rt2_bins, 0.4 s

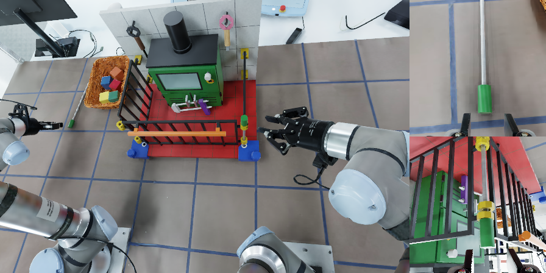R 429 -258 325, 44 75 -50, -87 50 -1, 36. L 544 676 86, 48 -3 -88, -7 -100 0, 36. Camera 160 -198 895, 37 18 -91, 7 -98 -16

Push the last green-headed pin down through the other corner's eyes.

0 128 128 128 128 128 128 149 141 127 103 128 128 128 151
